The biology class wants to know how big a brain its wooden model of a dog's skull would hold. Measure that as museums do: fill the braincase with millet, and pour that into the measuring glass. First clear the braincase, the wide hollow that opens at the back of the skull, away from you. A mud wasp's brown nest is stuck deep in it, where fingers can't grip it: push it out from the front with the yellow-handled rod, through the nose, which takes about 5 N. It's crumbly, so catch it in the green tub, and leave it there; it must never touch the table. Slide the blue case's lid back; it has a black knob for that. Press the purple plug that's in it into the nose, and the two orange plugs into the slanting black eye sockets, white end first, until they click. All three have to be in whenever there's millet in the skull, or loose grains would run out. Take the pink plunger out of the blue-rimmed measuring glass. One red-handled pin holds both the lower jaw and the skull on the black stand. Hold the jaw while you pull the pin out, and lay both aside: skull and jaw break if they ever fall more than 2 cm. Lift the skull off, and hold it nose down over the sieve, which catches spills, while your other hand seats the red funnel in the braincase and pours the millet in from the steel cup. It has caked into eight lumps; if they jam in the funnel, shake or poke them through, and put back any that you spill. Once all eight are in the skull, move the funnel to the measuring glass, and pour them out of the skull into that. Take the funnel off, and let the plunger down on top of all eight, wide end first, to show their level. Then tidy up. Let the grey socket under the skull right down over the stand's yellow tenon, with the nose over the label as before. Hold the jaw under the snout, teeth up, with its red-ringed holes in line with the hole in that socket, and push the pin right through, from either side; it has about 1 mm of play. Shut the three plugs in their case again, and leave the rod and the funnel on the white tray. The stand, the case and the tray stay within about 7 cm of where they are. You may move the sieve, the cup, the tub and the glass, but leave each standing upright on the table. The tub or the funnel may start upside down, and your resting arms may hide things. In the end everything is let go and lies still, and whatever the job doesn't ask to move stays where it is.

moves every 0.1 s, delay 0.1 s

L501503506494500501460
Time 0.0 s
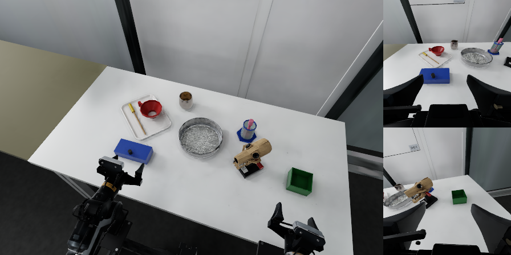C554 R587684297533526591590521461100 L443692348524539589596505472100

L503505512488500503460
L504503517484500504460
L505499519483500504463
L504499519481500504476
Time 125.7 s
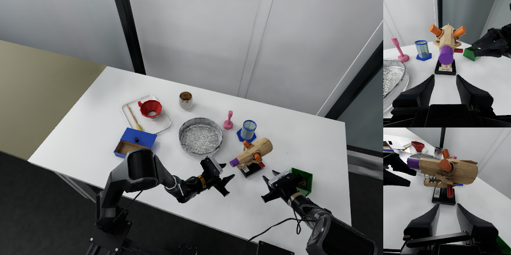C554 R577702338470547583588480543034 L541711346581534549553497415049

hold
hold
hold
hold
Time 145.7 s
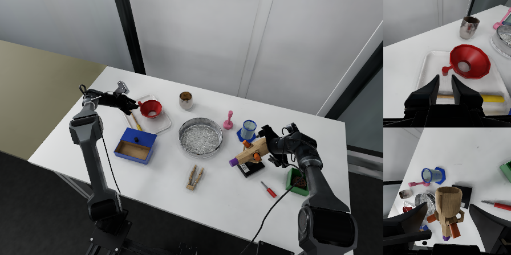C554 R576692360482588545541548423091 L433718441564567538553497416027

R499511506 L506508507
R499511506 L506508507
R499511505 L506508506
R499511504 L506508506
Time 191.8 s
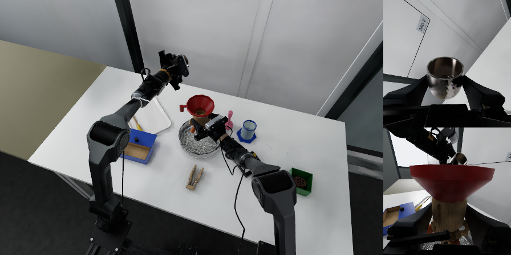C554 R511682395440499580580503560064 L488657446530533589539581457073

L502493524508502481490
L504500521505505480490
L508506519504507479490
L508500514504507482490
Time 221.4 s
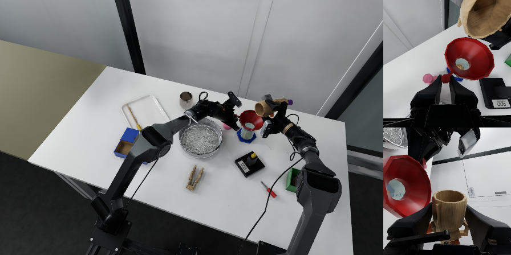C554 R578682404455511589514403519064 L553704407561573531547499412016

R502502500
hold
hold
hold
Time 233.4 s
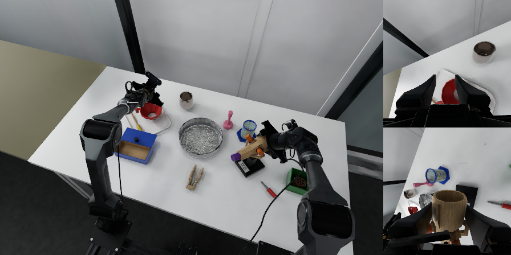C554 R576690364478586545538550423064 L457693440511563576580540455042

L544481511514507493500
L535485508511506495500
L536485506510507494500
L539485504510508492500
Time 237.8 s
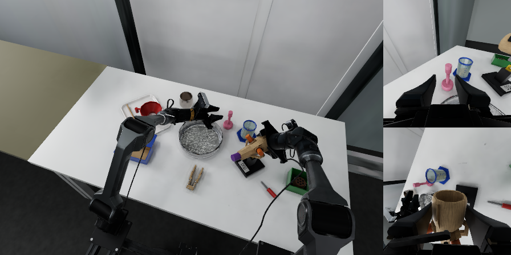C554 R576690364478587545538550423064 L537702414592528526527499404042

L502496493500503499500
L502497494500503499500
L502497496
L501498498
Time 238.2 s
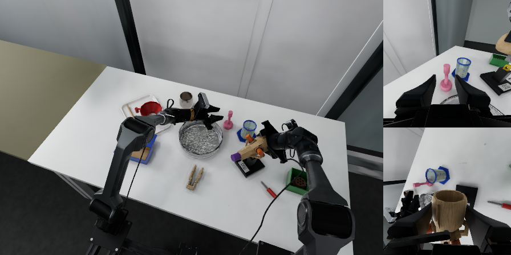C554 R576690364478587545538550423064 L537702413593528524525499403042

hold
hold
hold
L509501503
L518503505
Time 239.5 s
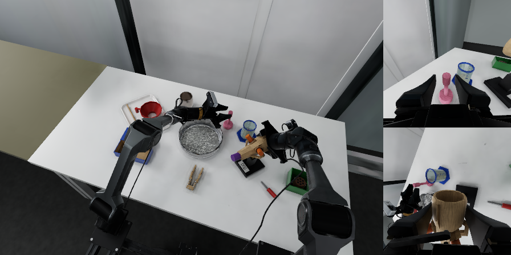C554 R576690364478587545538550423064 L547702415594526522524499403042

L509509502
L509509502
L508509502
L506508502
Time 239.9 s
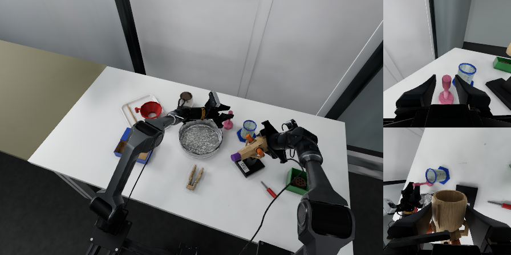C554 R576690364478587545538550423064 L550703416594526522523499403042

L503507501
L502507501
L501506501
L501506501
L501506501
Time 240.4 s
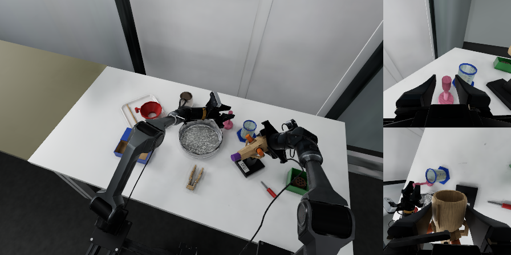C554 R576690364478587545538550423064 L551703416594526522524499403042

L501506501499498501466
L501504500500499500466
L501502500500499500480
L500501500500499500488
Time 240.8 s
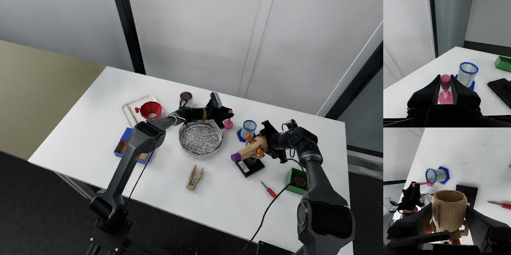C554 R576690364478587545538550423064 L551705416593527523525499403021

L500501500500500500488
L500501500500500500488
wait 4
L499490499
L499479499
L500461499
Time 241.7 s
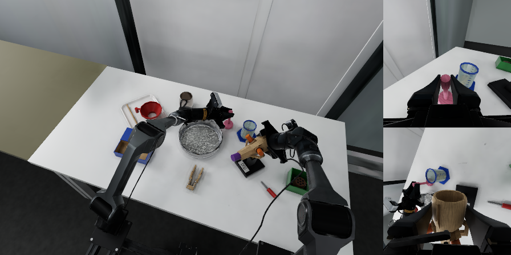C554 R576690364478587545538550423064 L551704416593527524525498403021

L501444498500499500490
L505432496501498499490
L508427494501497499490
L520436486501496499490
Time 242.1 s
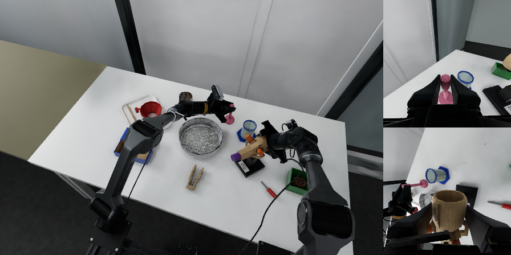C554 R576690364478587545538550423064 L552691416593528525527497404021

L530446479501495499490
L534468477501496499490
L531484479501496499490
L523493485501496499490
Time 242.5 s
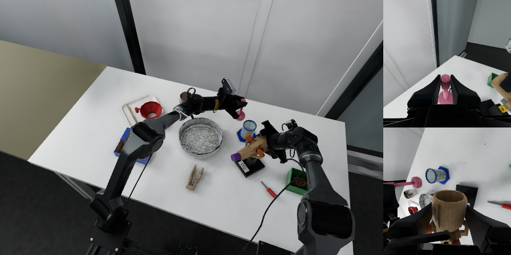C554 R576690364478587545538550423064 L562678409592528528530497405021

L518494490501496499490
L510494497501497499490
L508496498501497499490
L507495498501498499490
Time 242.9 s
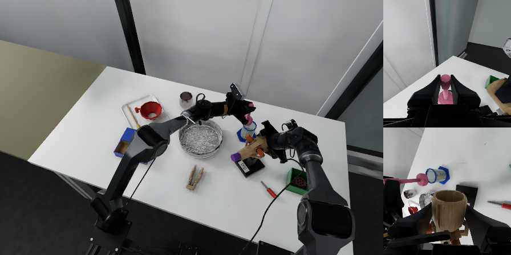C554 R576690364478587545538550423064 L568679404591529530532497405021

L507495498502498499490
L508494496
L508494497502498498490
L508494497
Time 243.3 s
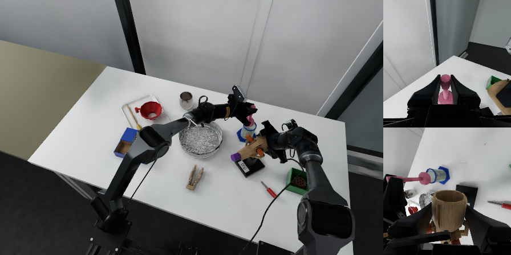C554 R576690364478587545538550423064 L570680403591529531533498406021

L507494498
L505494499
L502493501
L501491502
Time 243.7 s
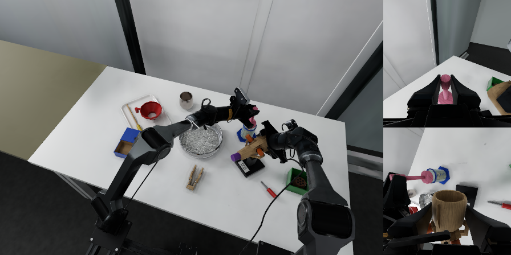C554 R576690364478587545538550423064 L572681401590529533535498406021

L500490502
L500490502
L500490502
L500491502
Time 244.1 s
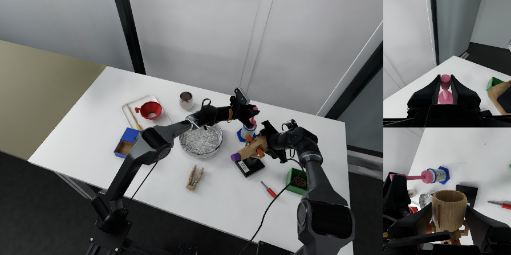C554 R576690364478587545538550423064 L572681402590528533535498406021

L500492501
L500495501
L500496500
L500497500
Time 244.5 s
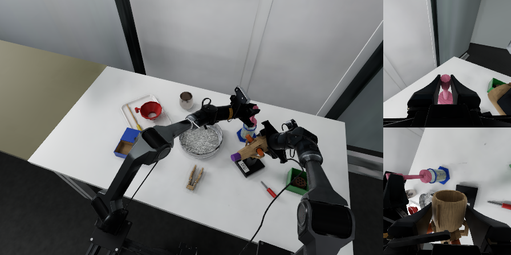C554 R576690364478587545538550423064 L572680402590527533535498406021

L499498500
L499498500
hold
hold
hold
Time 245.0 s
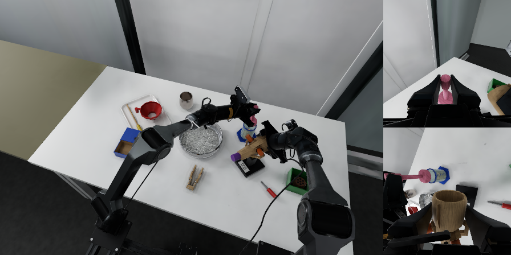C554 R576690364478587545538550423064 L572679402590527534535499406021

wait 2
L501503499501501502490
L502505498502503503490
L502507498502502502490
L502510499
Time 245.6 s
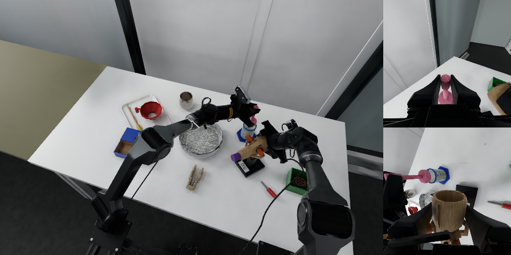C554 R576690364478587545538550423064 L572679402590528533534501406021

L502514499
L502519499
L501525499
L501528498498502501490
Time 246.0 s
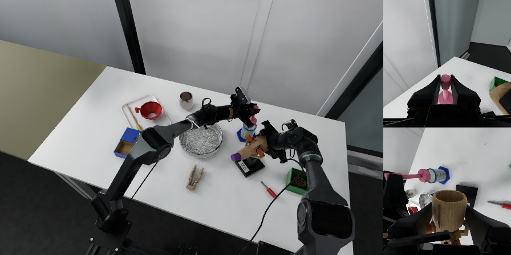C554 R576690364478587545538550423064 L572680402590527534534503406021

L502530497498502501490
L502530497
L502529498497501501490
L501533498497501502490
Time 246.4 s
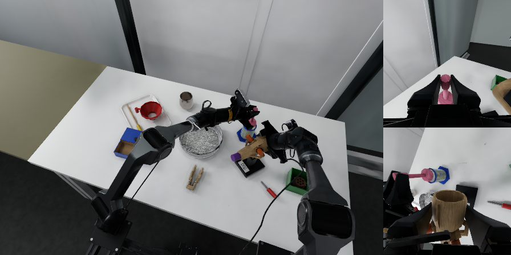C554 R576690364478587545538550423064 L573683402591525533534504406021

L500536498496501503490
L500538498496501503490
L499541498496500504490
L499541498495500504490
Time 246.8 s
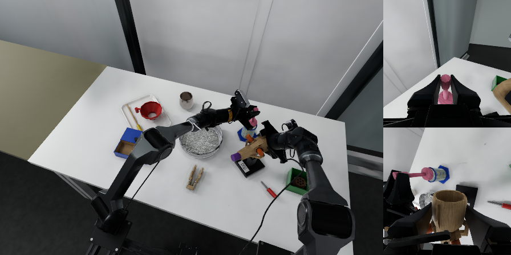C554 R576690364478587545538550423064 L573683402592523533533504406021

L499544498495500505490
L499546498495500505490
L499547498495500506490
L498547498495500506490
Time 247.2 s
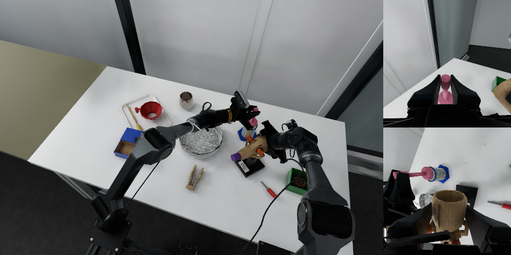C554 R576690364478587545538550423064 L573683402592521533533504406021

L498547498494500507490
L498547498494500507523
L498547498494500507523
L498544499495500507515
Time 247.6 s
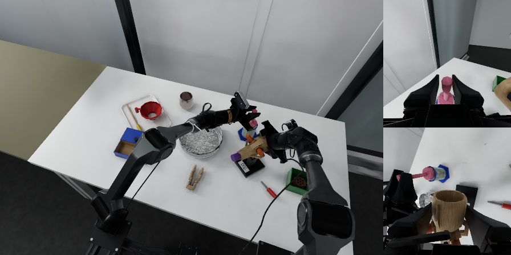C554 R576690364478587545538550423064 L573687402592523533533503406035

L499526499497500504500
L500509498
hold
hold
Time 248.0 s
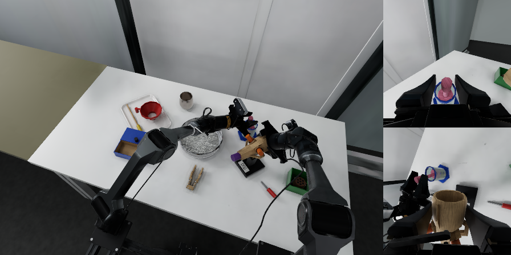C554 R576690364478587545538550423064 L573696402590529532533502406043

L500498500
L500498500
L500498500
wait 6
L489496496
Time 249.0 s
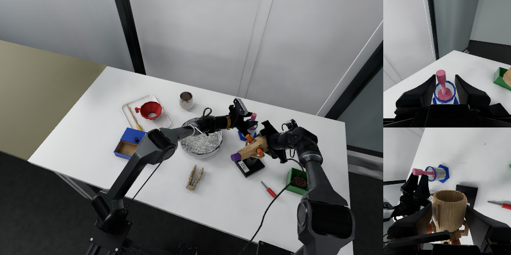C554 R576690364478587545538550423064 L573697402590529532533501406043

L478494491
L470487486500499500500
L465480487
L467478489501497499500
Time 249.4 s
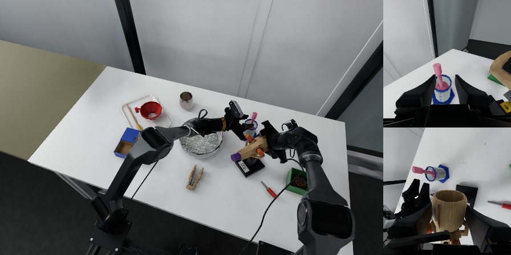C554 R576690364478587545538550423064 L566695397590531531533500406043

L465471484500494500507
L462466478499491501507
L463470475498490502500
L466476476498490502500
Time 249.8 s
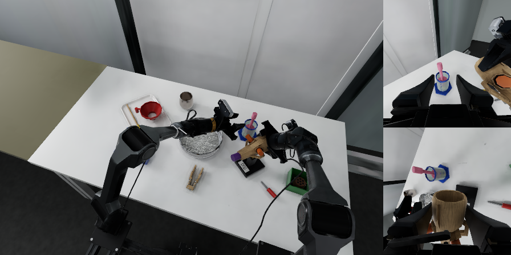C554 R576690364478587545538550423064 L553685391587531537539499408049

L470484476498491503500
L469492475497490504500
L468497474497489504500
L468500474497489504500
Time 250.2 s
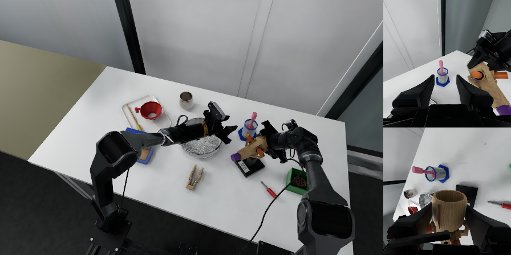C554 R576690364478587545538550423064 L542679382582534546549498413049

L469506474497489504500
L469510473497489504500
L470513473497489504500
L472518473497489504500
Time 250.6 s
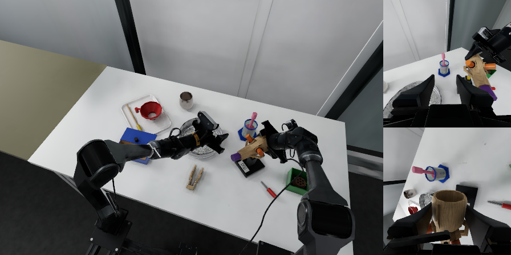C554 R576690364477587545538550423064 L532680373575538554560496420049

L474520473498490503500
L475519474498490502500
L476521475498490502500
L477522475499490502500
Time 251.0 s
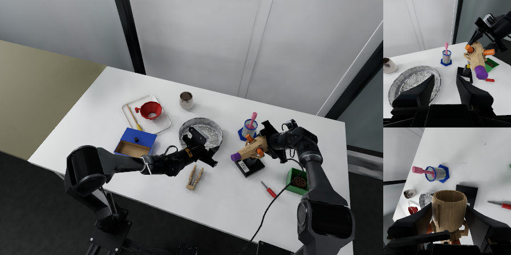C554 R576690364477587545538550423064 L523687363567543560568495427049

L478524476499490502500
L479525476499490502500
L480526477499490502500
L480528477499490503500
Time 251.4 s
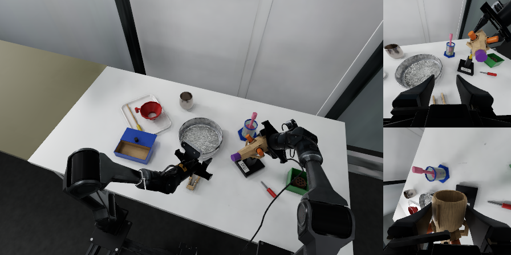C554 R576690364477587545538550423064 L515695353559546566576495435049

L480531477498490503500
L480532476497490503500
L481532476497490502500
L481532476498491502500
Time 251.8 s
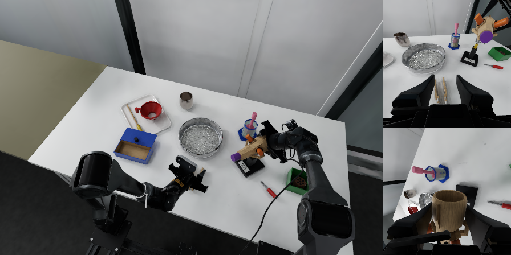C554 R576690364477587545538550423064 L508704345550550571583496444049

L483529478498491502500
L485525481499492502500
L487521485499493501500
L492514491500495501500
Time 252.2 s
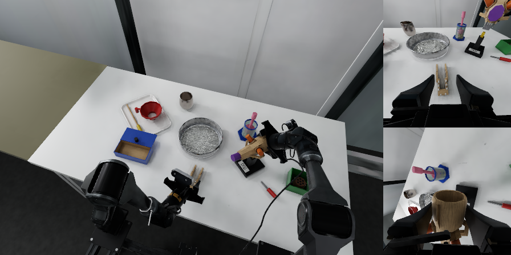C554 R576690364477587545538550423064 L503713337543553574587497452049

L493511492500496501500
L494510493500497501500
L496510492
L497509493500497500500
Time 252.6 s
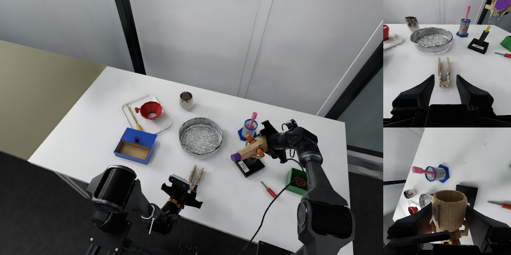C554 R576690364477587545538550423064 L500717334539554575589498455049

L497508494
L498507495500498500500
L499506494500498500500
L499506495
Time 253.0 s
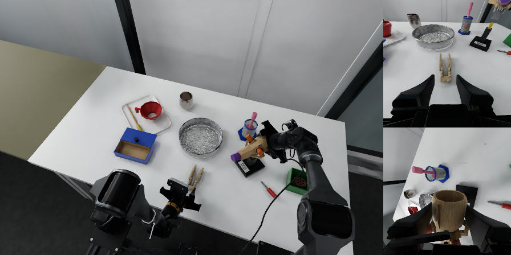C554 R576690364477587545538550423064 L499719332537554576591498458049

L500504496
L501503498
L502502499
L502501500
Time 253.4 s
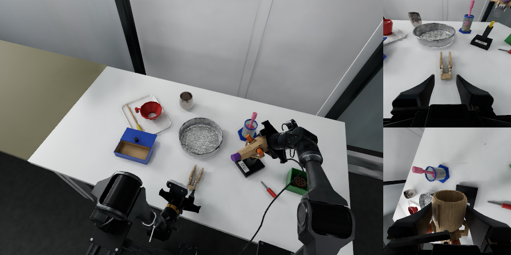C554 R576690364477587545538550423064 L498720331536555576591498458049

L503501500
L502501500
L502501500
hold
hold
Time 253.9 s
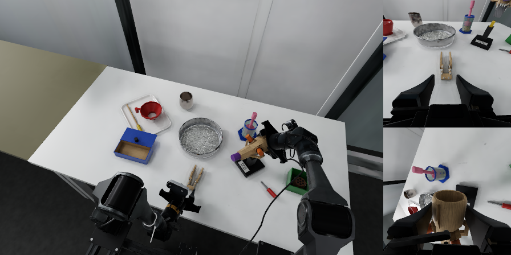C554 R576690364477587545538550423064 L498720331535554576591498459049

hold
hold
L504505504499499500500
L506509508
L506510509
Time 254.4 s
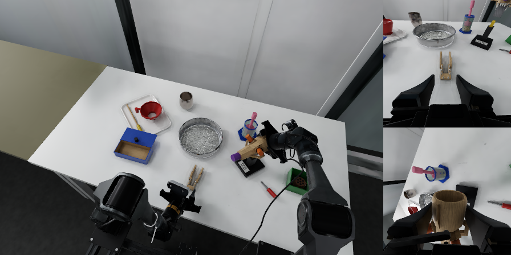C554 R576690364477587545538550423064 L499721332535554577591498460049

L505511507
L504510505
L503510505
L503510505
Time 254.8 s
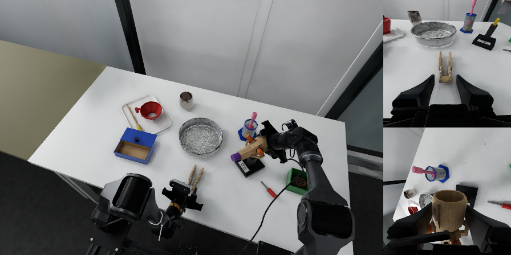C554 R576690364477587545538550423064 L500724334535553577592498460049

L502509504
L502509503
L502508503
L502506502
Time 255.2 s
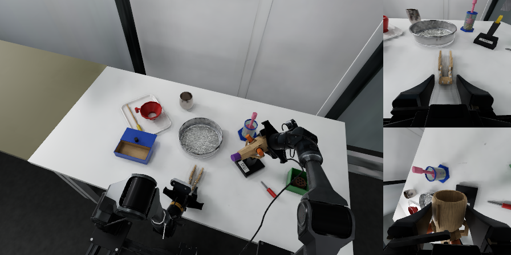C554 R576690364477587545538550423064 L501726336535553577592498460049

L501504501
L500503500
L500503500
L500503500
L500503500
L500503500499500500468
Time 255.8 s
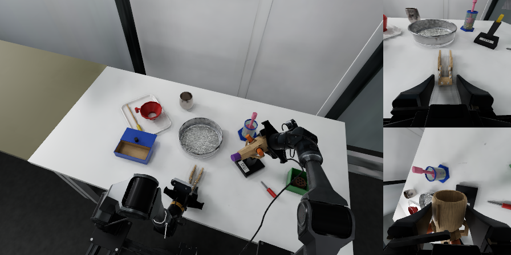C554 R576690364477587545538550423064 L501727336535554577592498460049

L500502500499500500468
L500501500499500500482
L500501500500500500489
L499501499500500500489
